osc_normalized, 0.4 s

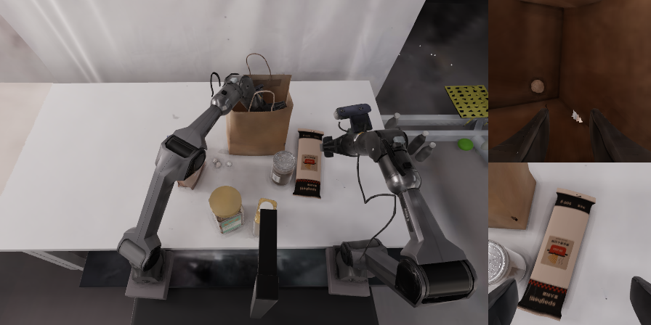R 267 -251 238, 55 8 -83, 14 -99 0, 86. L 422 -75 131, 5 -49 -87, 8 -87 49, 29. Camera -183 14 900, 51 0 -86, 0 -100 0

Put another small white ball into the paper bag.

[0.000, 0.000, 0.000, 0.000, 0.000, 0.000, -0.64, -0.012, 0.000, 0.363, -0.210, -0.099, -0.044, 0.43]
